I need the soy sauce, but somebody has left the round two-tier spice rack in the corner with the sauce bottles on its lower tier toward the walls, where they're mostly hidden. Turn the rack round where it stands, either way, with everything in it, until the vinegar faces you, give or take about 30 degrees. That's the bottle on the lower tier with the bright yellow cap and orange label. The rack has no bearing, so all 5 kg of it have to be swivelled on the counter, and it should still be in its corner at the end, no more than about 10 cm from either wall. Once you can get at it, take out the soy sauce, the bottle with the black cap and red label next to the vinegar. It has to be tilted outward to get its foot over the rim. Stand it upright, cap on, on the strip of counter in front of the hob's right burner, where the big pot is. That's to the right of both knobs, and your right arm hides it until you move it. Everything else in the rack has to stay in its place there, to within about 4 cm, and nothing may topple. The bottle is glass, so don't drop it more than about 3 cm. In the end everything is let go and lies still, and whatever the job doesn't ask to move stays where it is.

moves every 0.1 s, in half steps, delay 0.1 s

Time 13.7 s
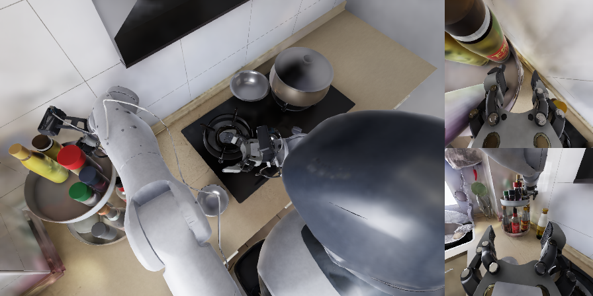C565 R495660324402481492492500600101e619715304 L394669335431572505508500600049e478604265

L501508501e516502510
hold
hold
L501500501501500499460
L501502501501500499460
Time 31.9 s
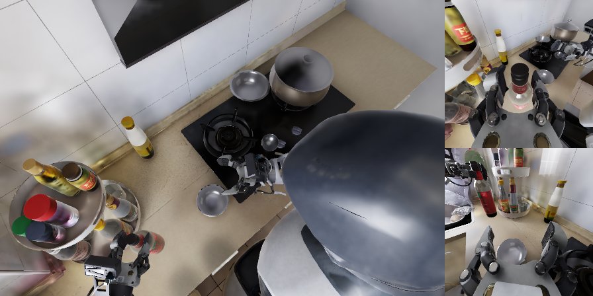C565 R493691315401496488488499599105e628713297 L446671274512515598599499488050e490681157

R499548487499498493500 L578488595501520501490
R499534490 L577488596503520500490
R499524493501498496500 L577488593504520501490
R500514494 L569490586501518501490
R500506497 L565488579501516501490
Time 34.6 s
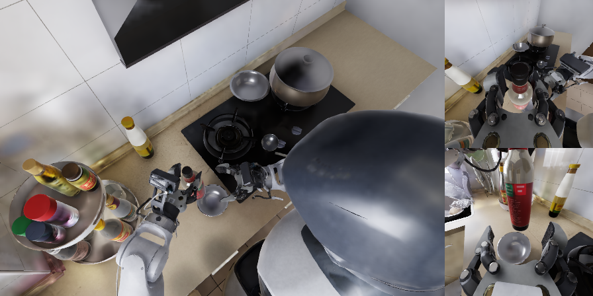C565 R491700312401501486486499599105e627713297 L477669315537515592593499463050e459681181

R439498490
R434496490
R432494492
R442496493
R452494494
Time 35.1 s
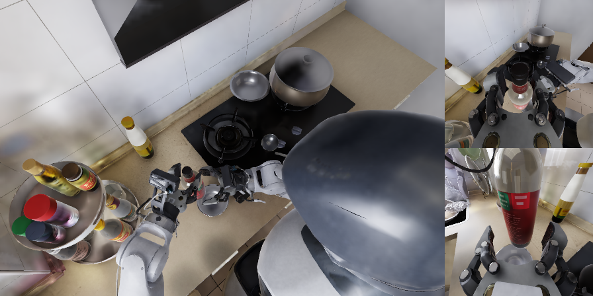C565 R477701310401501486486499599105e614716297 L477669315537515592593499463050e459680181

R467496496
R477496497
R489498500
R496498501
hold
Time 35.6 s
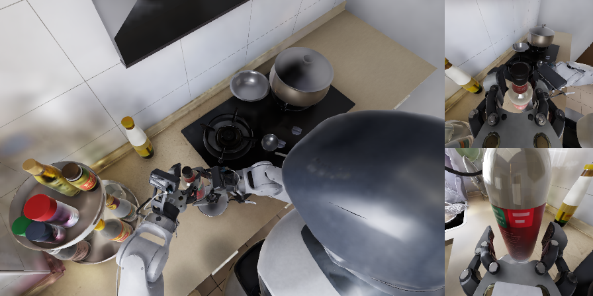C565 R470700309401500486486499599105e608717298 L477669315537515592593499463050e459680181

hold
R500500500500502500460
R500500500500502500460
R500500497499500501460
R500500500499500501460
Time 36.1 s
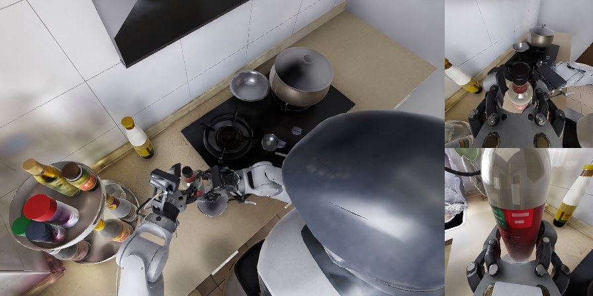C565 R470700310401500487487499599072e608717298 L477669315537515592593499463050e459680181

R500500500500500500460
R501500499500500500460
R500500500500500500460
hold
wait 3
L500502500500502500540
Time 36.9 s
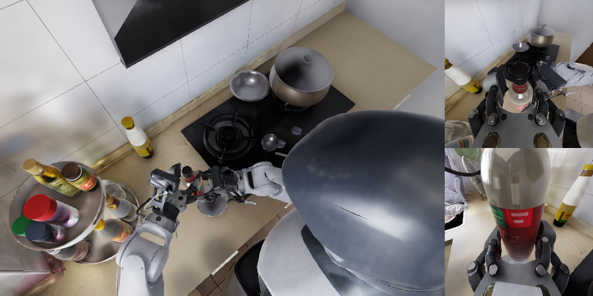C565 R470700310401500487487499599070e608717298 L477669315537515592593499463050e459680181

L500502500500502500540
L499504501500500500540
R500496500 L499506501500500500520
R500496500 L499504501500500500506
R500496500
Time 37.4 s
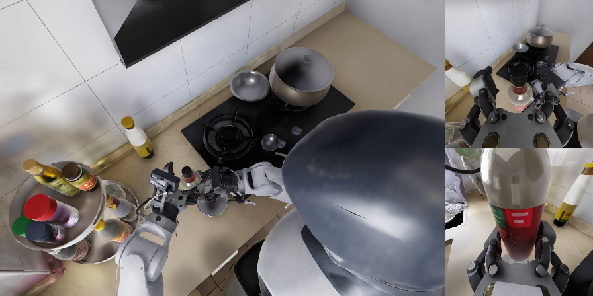C565 R470701309401501487487499599070e608717298 L477668315538514592593500462094e459681181

R500496500
hold
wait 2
L496500490
L491498480
R507500510 L486494460
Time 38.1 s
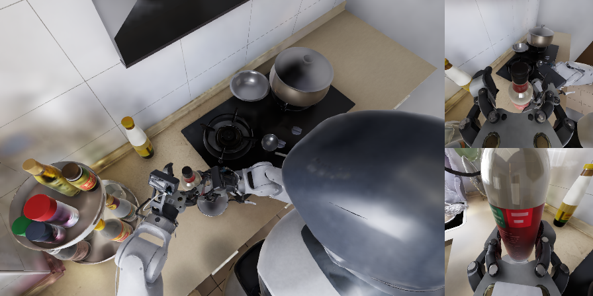C565 R470700309401500487487499599070e608717298 L476669314538514592593500462095e460680179

R514500520 L480490446
R527500538 L474492441
R535502549 L474492441
R557502559499506499490 L479494448
R575502561500512497490 L482496456
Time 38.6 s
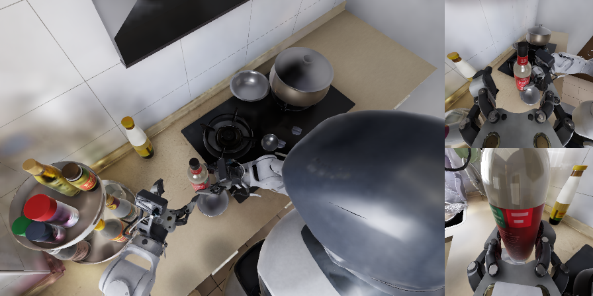C565 R476700317401500487487500599070e613716300 L471666301538514591592500462095e465674168

R593502556501518499490 L487494467
R605502554500522500490 L491494477
R610506548500522497490 L497496489
R610506545500522497490
R610504542500524497490
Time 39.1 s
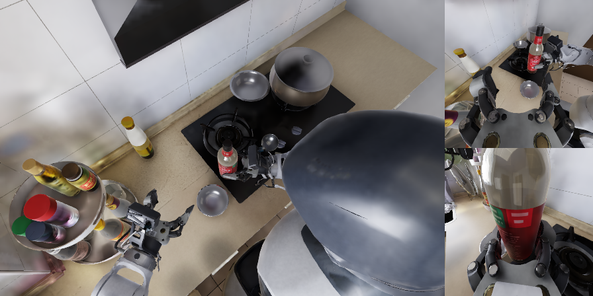C565 R500698331400499504504499600070e634710295 L468666295537514592593500462095e470674163

R610506542499524496490
R612504541499524496490
R613504542500524497490
R612506541499524499490
R610508542497524497490
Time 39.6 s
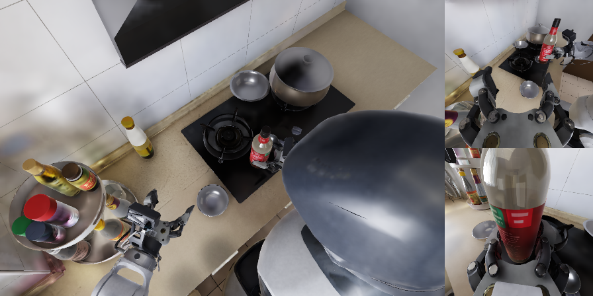C565 R528697342403498526526499597070e654695282 L468665294538514592593500462095e470674163

R609508544499524496490
R610508545499524496490
R612508546499524499490
R612508546499524499490
R613512548499524496490
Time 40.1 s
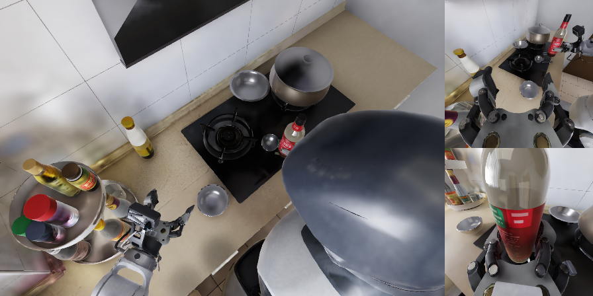C565 R555697353411498545545500589070e661681267 L468665294538514592593500462095e470674163

R613512548499524496490
R613512551500524497490
R612512549499524499490
R612512549499524499490 Le496490496
R612510549500522497490 Le496488496
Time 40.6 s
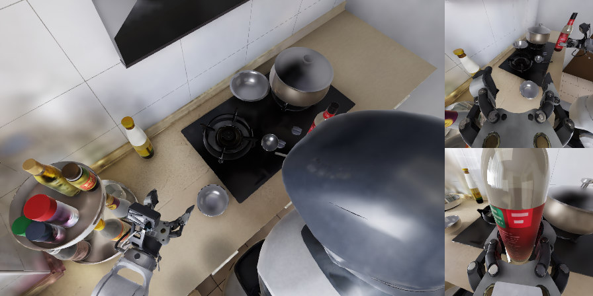C565 R582699366422499563563500578070e661674257 L468665294538514592592500462095e470674163

R612512552500522497490
R612514552499522499490
R608522551500522500490
R605528554501520499490
R586542549500516500490
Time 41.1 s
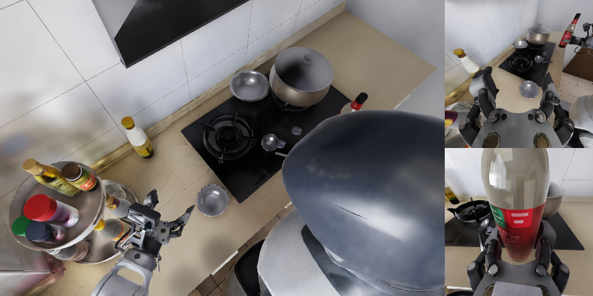C565 R609703378435500576576500565070e660674257 L468665294538514592593500462095e469673163

R571550545500514500490
R548556534500508500490
R534554528500504500490
R523542523
R517532517500504500490
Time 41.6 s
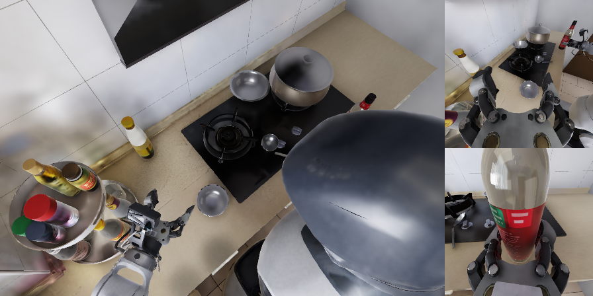C565 R623716387442500581581500558070e659682263 L468665294538514592593500462095e469672163

R511520511
R510514510
R506506508
R501502504
hold
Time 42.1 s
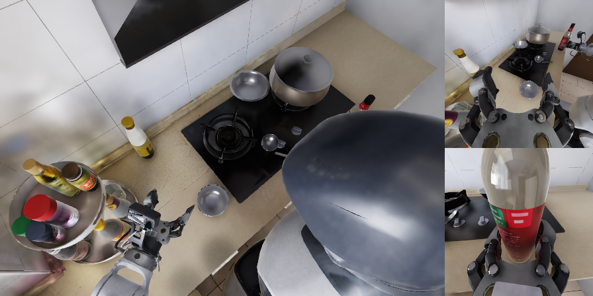C565 R625720389443500582582500557070e659684266 L468665294538514592593500462095e469672163

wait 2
R504504499
R506510497
R503510497
R503510497
R504512496
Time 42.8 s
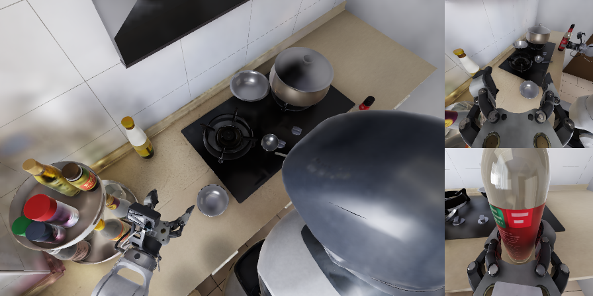C565 R626721388443500582582500557070e659685266 L468665294538514592593500462095e469672163

R504510499
R503510500
R501512499
R501512499
R501510501
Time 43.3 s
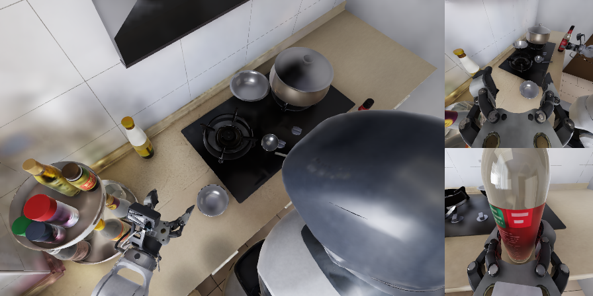C565 R626724388443500582582500557070e658686266 L468665294538514592593500462095e469672163

R501512501
R500510500
R500512500
R500516500
R500516500
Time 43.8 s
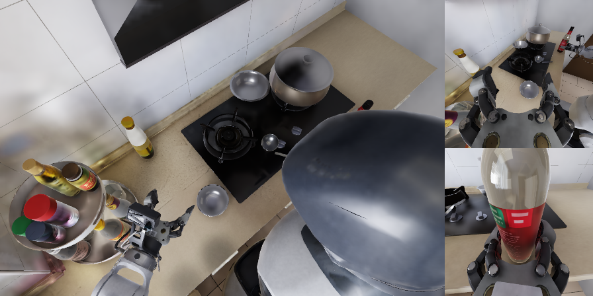C565 R626725388443498582582500557070e658687267 L468665294538514592593500462095e469672163

R500500500500500500490
R500500500
hold
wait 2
R501502499500500500540
R501502499500500500540
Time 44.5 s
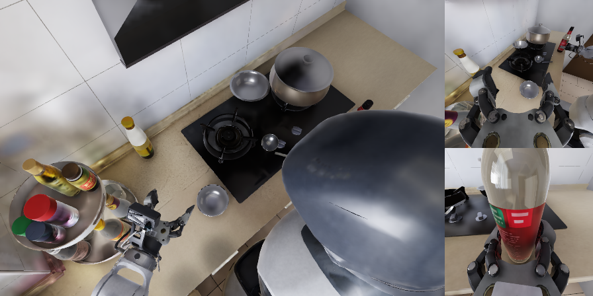C565 R626725388443498582582500557072e657687268 L468665294538514592593500462095e469672163

R503502500500500500535
R503504500499500499516
hold
hold
hold
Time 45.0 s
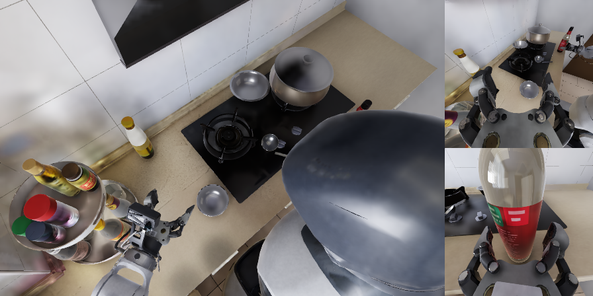C565 R626725388443498582582500557110e657687267 L468665294538514592593500462095e469672163

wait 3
R506498492
R511496483
R525492463
R535488448
R541482445
R538476448
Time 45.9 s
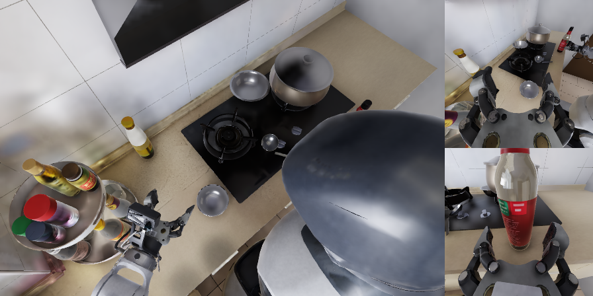C565 R631723381443498582582499557110e658683262 L468665294538514592593500462095e469672163

R532472456
R525472463
R517476475
R514484483
R508492492e510480499
